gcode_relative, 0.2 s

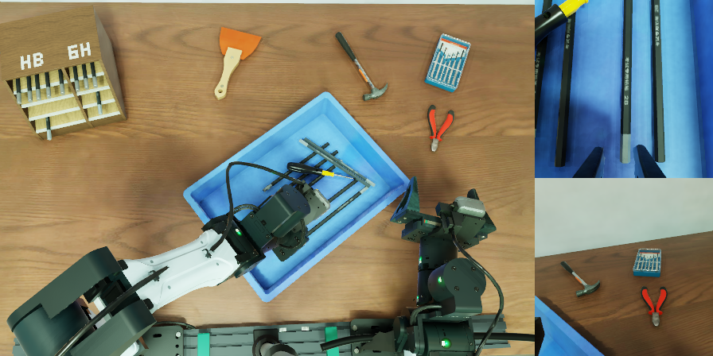R 236 -293 177, 97 -20 -13, -21 -97 -10, 99. L 219 -61 53, 34 -48 -81, -82 -58 0, 18. Camera 30 30 885, 32 -4 -95, -3 -100 3

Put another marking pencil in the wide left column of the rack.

T2 G91 G1 X-0.6 Y0.5 Z-0.9 A0.0 B0.0 C0.0 S16.9
